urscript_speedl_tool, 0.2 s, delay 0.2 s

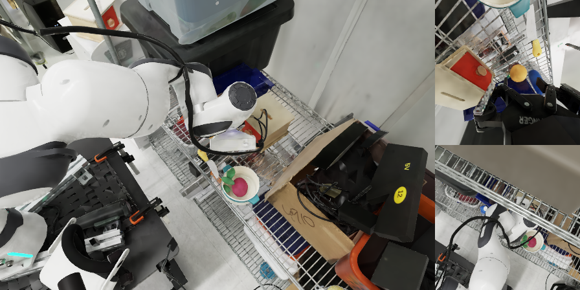R 3 757 517, -16 92 36, -98 -10 -16, 78. Camera 855, 0 86 51, 100 0 0

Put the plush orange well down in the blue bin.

speedl(in_tool([0.000, 0.000, 0.000, 0.00, 0.02, -0.01]), a=5)
rq_move(29)
